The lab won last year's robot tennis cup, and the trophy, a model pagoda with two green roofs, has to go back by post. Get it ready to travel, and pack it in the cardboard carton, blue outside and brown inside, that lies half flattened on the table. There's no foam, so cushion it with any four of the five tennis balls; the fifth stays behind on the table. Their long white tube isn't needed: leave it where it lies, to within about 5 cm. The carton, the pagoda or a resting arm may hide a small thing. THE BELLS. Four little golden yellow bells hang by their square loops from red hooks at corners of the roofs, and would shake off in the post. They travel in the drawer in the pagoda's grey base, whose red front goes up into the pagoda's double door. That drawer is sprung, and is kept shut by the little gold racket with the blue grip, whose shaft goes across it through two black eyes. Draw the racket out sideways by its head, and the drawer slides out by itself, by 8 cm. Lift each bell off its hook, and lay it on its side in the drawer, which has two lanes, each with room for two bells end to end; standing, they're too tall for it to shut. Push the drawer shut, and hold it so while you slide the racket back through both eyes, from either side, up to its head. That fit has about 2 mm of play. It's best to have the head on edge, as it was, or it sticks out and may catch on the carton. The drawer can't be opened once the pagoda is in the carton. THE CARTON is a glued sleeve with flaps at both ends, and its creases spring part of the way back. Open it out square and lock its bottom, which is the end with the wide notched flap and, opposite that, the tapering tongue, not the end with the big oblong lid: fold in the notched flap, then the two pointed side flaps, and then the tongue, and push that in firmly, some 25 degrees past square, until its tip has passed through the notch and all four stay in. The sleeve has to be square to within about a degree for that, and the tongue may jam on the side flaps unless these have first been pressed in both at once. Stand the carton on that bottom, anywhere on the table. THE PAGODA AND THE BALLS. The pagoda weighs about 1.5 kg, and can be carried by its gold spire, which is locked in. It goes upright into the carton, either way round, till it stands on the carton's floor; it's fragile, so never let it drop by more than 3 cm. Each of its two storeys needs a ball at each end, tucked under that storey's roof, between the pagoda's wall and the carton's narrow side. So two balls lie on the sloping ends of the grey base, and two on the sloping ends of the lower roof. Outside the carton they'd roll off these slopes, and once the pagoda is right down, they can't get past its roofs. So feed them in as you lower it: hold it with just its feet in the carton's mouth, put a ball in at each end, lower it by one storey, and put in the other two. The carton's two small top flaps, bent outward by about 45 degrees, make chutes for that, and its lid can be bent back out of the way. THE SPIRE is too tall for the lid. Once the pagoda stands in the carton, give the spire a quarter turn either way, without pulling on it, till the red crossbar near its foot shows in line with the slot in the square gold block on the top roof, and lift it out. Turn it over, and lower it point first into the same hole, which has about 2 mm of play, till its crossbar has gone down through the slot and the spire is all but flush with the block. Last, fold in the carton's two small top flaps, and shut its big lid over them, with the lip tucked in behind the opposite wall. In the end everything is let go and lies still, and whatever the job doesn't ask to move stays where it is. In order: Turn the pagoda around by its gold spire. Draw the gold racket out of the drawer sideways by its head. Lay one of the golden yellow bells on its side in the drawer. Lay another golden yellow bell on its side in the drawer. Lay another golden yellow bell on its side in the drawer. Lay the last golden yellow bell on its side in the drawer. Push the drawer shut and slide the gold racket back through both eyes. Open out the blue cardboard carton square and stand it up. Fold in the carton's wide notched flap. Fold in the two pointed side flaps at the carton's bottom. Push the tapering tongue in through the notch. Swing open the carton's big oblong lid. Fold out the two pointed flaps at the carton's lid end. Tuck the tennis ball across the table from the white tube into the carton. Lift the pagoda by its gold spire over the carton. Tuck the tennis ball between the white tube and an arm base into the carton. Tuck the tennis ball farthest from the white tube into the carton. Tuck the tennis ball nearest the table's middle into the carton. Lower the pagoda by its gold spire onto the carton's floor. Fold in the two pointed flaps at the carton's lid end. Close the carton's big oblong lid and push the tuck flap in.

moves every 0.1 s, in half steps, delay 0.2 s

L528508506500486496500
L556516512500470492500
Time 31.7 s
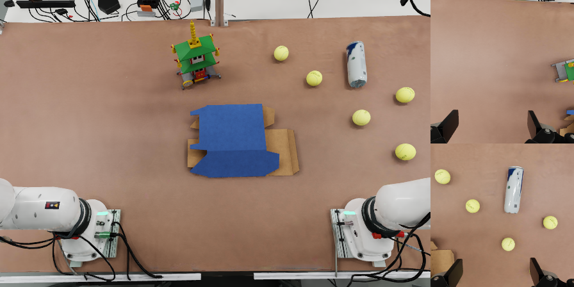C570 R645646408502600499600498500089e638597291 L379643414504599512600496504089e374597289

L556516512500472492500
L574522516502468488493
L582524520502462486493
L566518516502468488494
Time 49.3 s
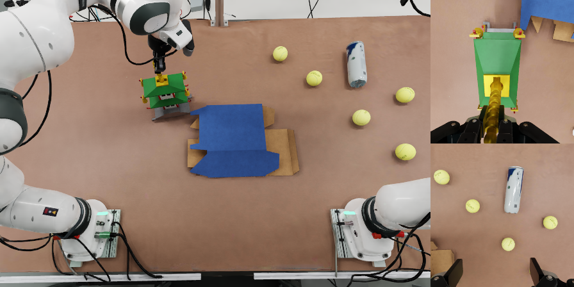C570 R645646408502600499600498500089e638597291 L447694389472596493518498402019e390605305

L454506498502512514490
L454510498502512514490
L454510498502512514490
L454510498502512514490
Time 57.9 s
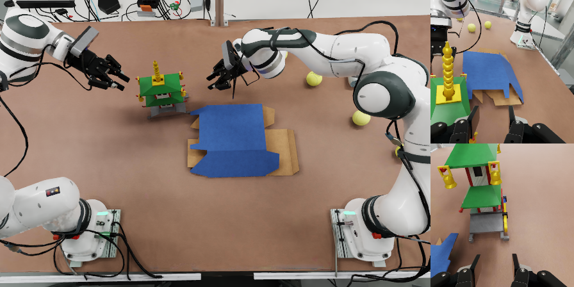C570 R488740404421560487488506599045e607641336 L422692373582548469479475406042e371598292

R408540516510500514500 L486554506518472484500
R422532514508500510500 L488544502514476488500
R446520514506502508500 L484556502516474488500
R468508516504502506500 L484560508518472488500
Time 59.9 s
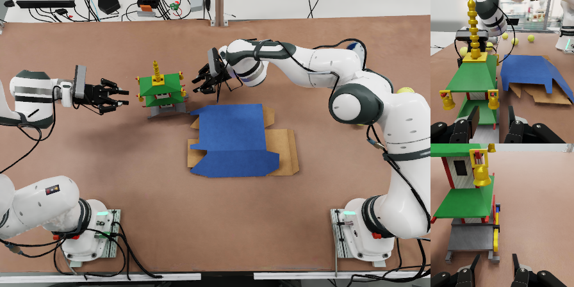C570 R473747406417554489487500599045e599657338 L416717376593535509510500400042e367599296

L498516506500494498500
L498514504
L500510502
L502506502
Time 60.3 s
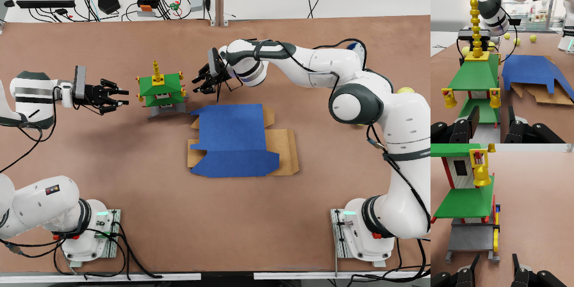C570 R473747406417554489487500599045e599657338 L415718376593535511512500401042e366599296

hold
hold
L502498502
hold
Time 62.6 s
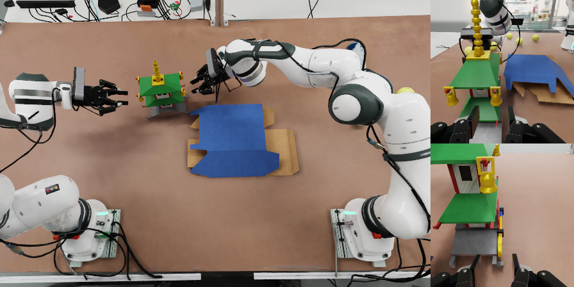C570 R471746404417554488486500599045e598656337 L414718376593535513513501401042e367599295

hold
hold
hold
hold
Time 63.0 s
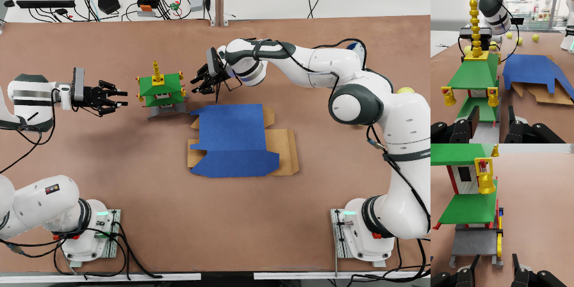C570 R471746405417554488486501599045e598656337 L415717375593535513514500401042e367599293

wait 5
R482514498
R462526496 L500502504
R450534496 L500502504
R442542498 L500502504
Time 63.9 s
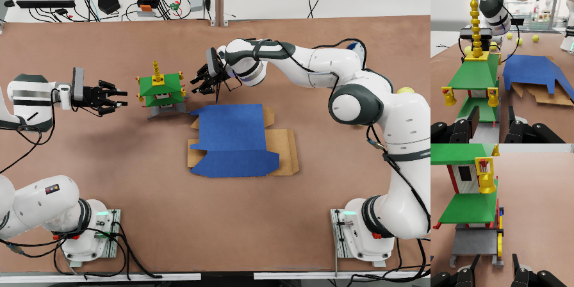C570 R471746404417554487485501599045e597657337 L414717375593535513514500401042e367599293

R448540502 L502504502
R456534506 L502504502
R464528508 L502504500
R468522510 L502504500
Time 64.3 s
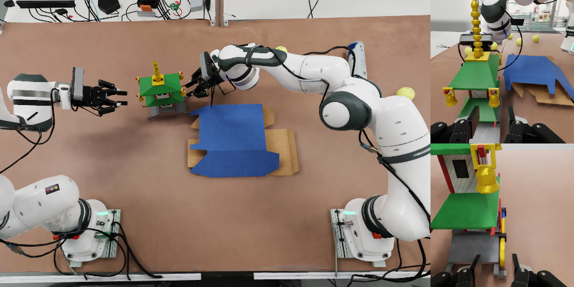C570 R464750402417555486485502599045e593663336 L414717375593535513514500401042e367599293

R478516510
R484512508
R490510508
R494508506
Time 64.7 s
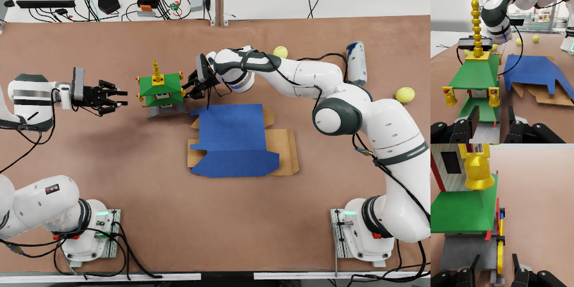C570 R461753402417554487485501599045e590668334 L414717375593535513514500401042e367599294

R496506506
R496506504
R496506502502502500460
R496506502500502500460
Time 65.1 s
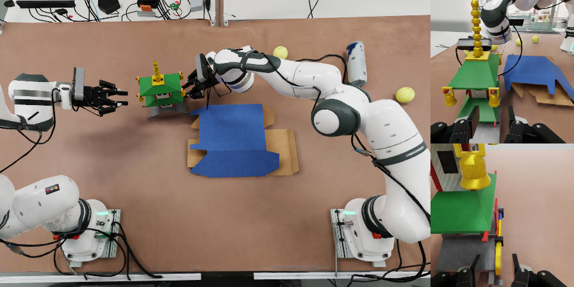C570 R460753403417554487485501599045e590669334 L415717375593535513514500401042e367599294

R496504500502500500460
R498502502502502500470
R500500502502502500485
R500500502500502500492
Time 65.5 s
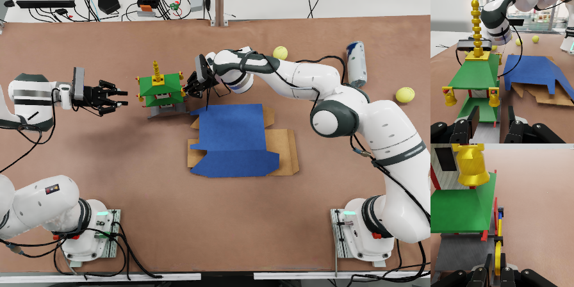C570 R460754403417554487485501599011e589670334 L415717375593535513514500401042e367599294

R500500502500500500492
R500500502500500500492
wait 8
R510500502
R520500502
R528500504
R538500504
R548500504
R558500506
R572500506
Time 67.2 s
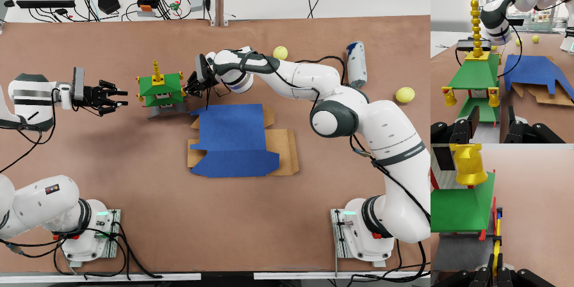C570 R460754404417554488486501599007e590670334 L415717375593535513514500401042e367599294

R580500506
R584500502
R584498498
R578494494
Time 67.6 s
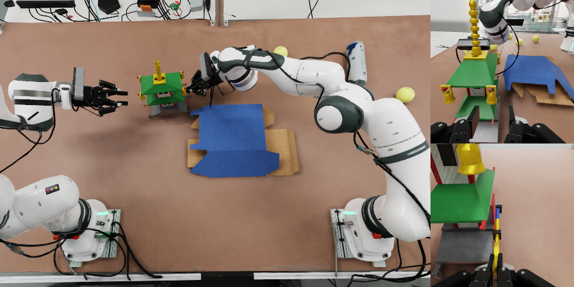C570 R465754406417554488486501599007e593668336 L415717375593535513514500401042e367599294

R576492492
R570490488
R560486486
R552482484
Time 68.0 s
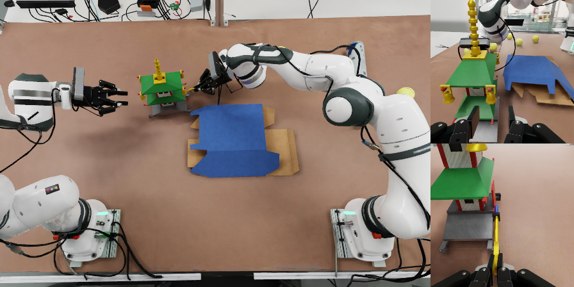C570 R475756408418555488486501599007e598664339 L415717375593535513514500401042e367599294

R538480480
R532480480
R530480480
R530480478
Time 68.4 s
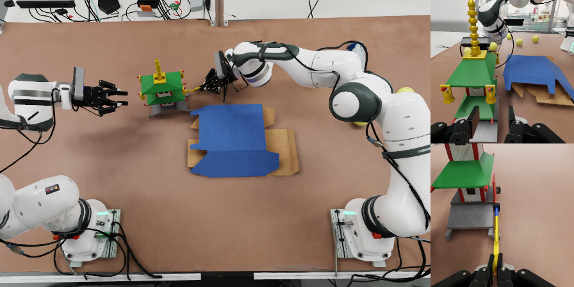C570 R480756409418556488486501599007e602661340 L415717375593535513514500401042e367599294

R530480478
R532478478
R526478478
R520478476
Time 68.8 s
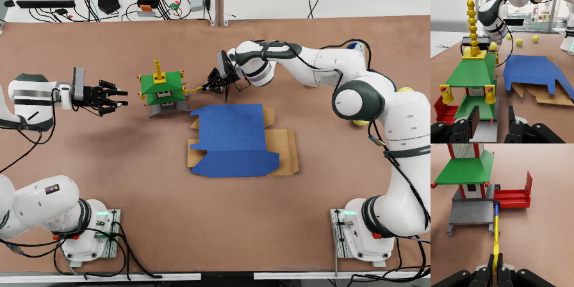C570 R483757410418556488486501599007e603660341 L415717375593535513514500401042e367599294

R514478474
R510478472
R508478472
R510484472
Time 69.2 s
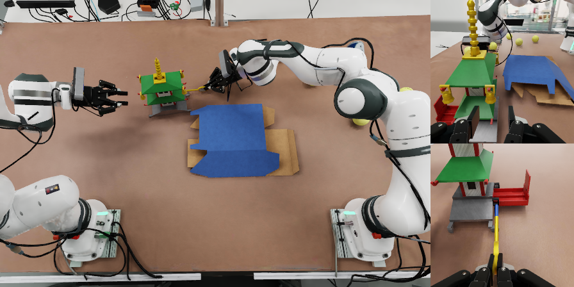C570 R485756410418556488486501599007e605659341 L415717375593535513514500401042e367599294

R512498470
R510514468
R504524470
R500524480
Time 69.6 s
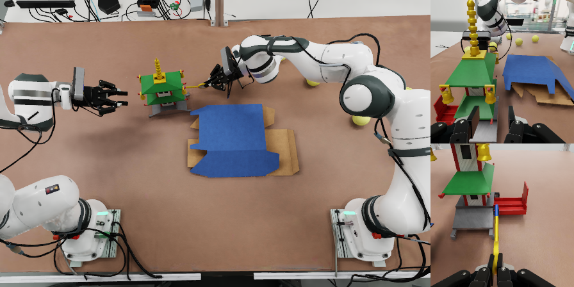C570 R486751410416553489486499599007e606655341 L415717375593535513514500401042e367599294

R496514492
R494504502
R494500508
R494500508
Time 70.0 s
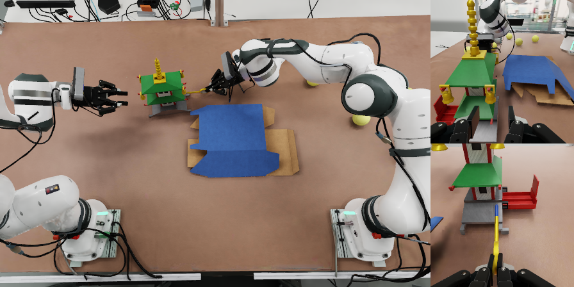C570 R487754406417554487485501599007e607654341 L415717375593535513514500401042e367599294

R494500508
R494500508
R494500508
R494500508
R494502506
R494504502
R496504500
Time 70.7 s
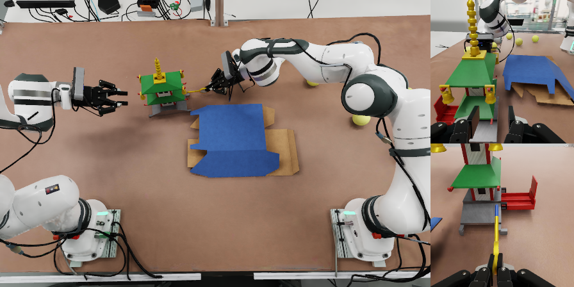C570 R486753407417554487485501599007e607654341 L415717375593535513514500401042e367599294

R496504500
hold
hold
hold
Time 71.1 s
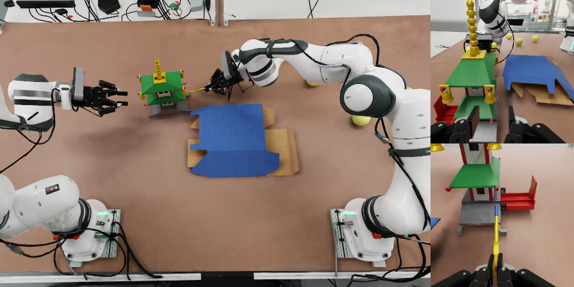C570 R486754407417554488486501599007e607655341 L415717375593535513514500401042e367599294

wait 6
R526490514 L512506506
R550482532 L526510512
R572474546 L538516518
R566474538 L536514520
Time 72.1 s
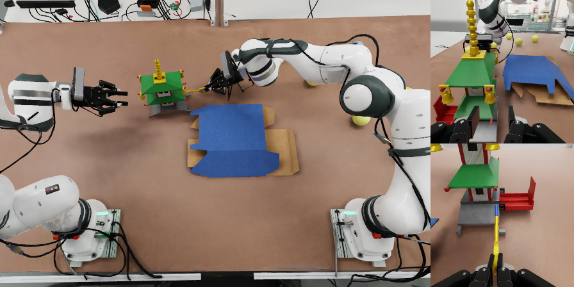C570 R486754408417554488486500599007e607655341 L415717375593535512513500401042e367599294

R572472538 L540516526
R572472536 L544518534500494494500
R578472538502496494492 L550520540500492492500
R564478528502494494492 L542520538500494492500
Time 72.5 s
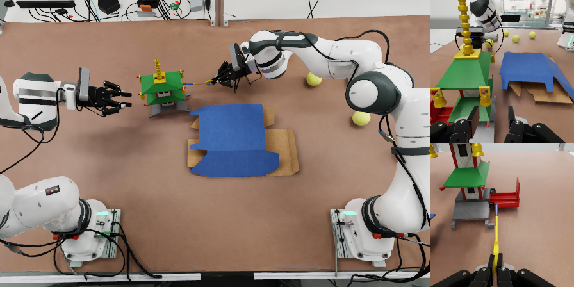C570 R495750416415552489488501599007e611654343 L418718375592537510511501401042e368599294

R568478530502494494492 L538522536500494492500
R572478532502494492492 L532520536500494492500
R580476538500494492492 L532520538502494492500
R566482528500494492492 L530518536502494492500
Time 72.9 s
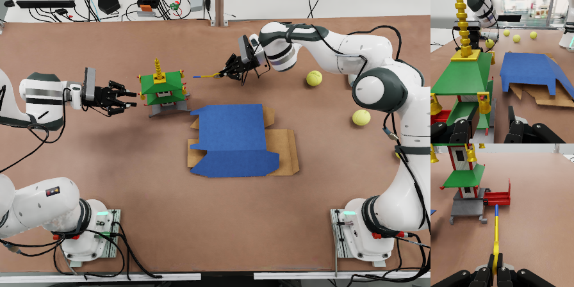C570 R503746422415552489488500599007e616652344 L423720375592537511511500401042e369599295

R570480532500496492492 L530518536502494492500
R574480534500496492492 L532518536502494492500
R576480536500496492492 L532518536502494492500
R566482528498494492492 L530516536502494492500
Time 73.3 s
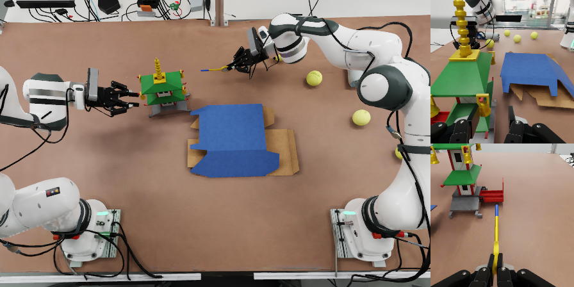C570 R512743429416553489487500599007e619651344 L425720376592537511512500401042e369599296

R562484526498494492492 L526516536500496492500
R554488522498496492492 L520514536500496492500
R548492520500496492492 L518514536500494494500
R544494516500496492492 L518514534500494494500
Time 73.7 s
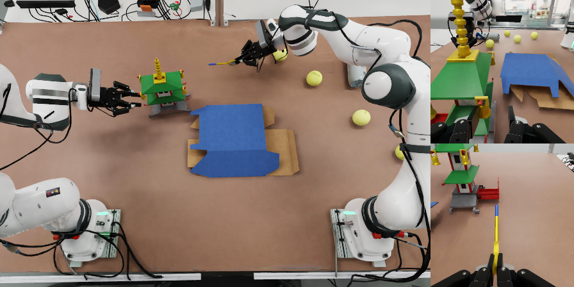C570 R520739434416553489487500599007e622651345 L426721376592537511512500401042e369600297

R540496512498496492492 L518512532500494494500
R536498508498496492492 L516512526500496494500
R532500508498496492492 L512514516500498494500
R530502506500496494492 L506512508
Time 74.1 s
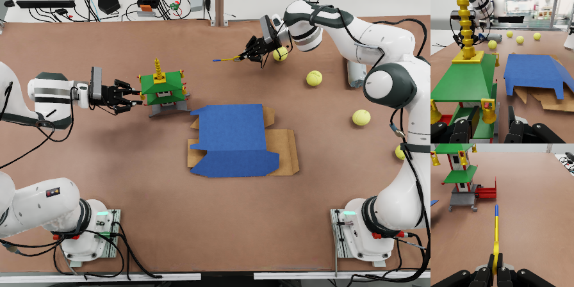C570 R525737437416554489487500599007e624651345 L427721379592536513513501401042e369600299

R530502506500496494492 L500508502
R530504508498496494492
R528506504498496494492 L496496498
R524506502498496494492 L496492498
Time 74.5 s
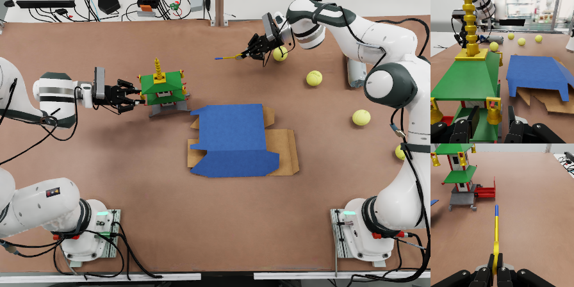C570 R527736439417554489486500599007e624651345 L429723380593534513514500401042e368602303

R518510500500496494492 L496492498
R516512498500496494492 L496492496
R514512498498496494492 L496492496
R514512498498496494492 L498492496
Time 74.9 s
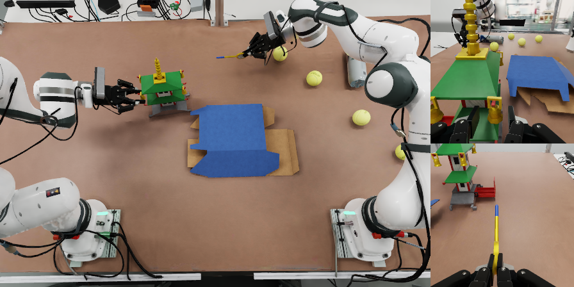C570 R528735440417554488486500599007e625651345 L429724381593534513514500401042e368602303

R512508500 L500492494
R508506502 L500492494500500500460
R504502502 L500492494500500500460
L500494494500500500460
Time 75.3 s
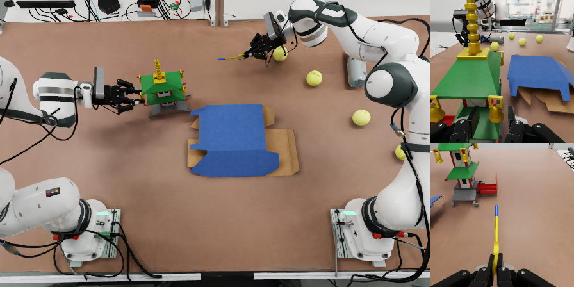C570 R530737439418556487485501599007e625652346 L428723381593534514514500401041e367602303

L500496492500500500476
L502498492498500500480
L502500492498500500481
L502500494498500500481
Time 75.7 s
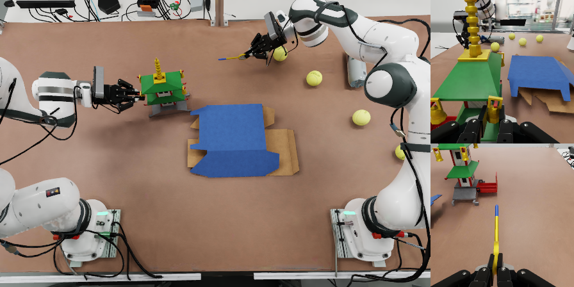C570 R531737440418556486484501599007e625652346 L428723381593534514514501401020e368602302

hold
hold
hold
hold
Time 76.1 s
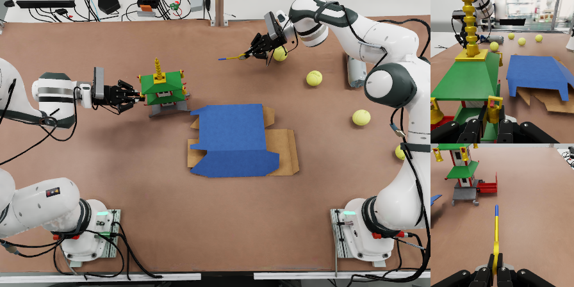C570 R530737440418556486484501599007e625652346 L428723380593534514514501401020e368602302

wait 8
L498496500
L496494500
L494490500
L490488500
L490490498
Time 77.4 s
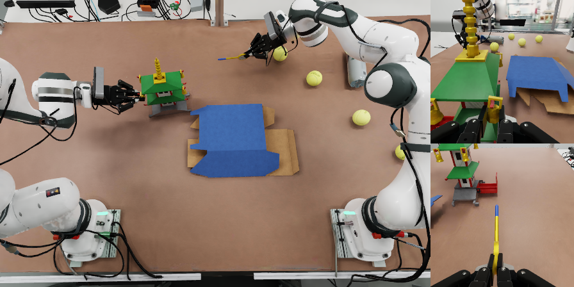C570 R530737439418556486484501599007e625652346 L429722380593534514514500401020e368602302

L492494498
L492496498
L492496498
L492496498
